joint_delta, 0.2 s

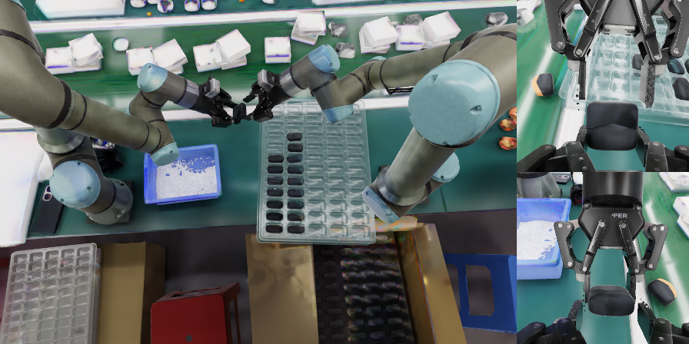R joints 122 -81 136 -173 -54 131, 248 16 124, 0 70 -71, 100 1 1, 60. L joints 23 -76 144 -200 -105 -165, 248 55 93, 0 -69 -72, -100 -3 3, 52. Camera -270 -2 1022, 32 0 -95, -6 -100 -1

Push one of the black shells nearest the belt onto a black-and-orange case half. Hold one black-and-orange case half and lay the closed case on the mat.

R502465500565468408501 L494471504564518431460
